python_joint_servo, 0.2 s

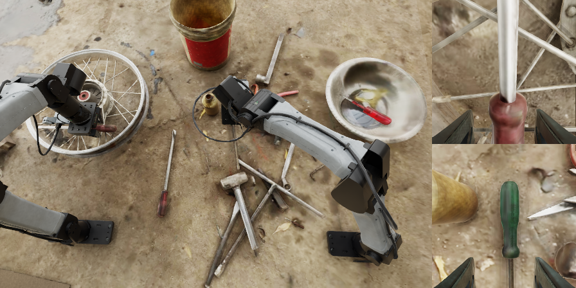R joints 50 137 124 -52 15 41, 397 -39 89, 46 13 -88, 12 -99 -8, 46. L joints -4 104 79 -66 0 -94, 327 418 76, -2 0 -100, 100 1 -2, 48. Camera 72 -3 722, 32 3 -95, 4 -100 -2
right.servo_j([0.873, 2.392, 2.160, -0.915, 0.269, 0.710])
right.gripper.move(0.046)
left.servo_j([-0.066, 1.821, 1.375, -1.144, 0.001, -1.646])
left.gripper.move(0.048)

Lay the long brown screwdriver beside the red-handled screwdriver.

right.servo_j([0.881, 2.413, 2.157, -0.943, 0.271, 0.718])
left.servo_j([-0.066, 1.821, 1.375, -1.144, 0.001, -1.648])
left.gripper.move(0.047)
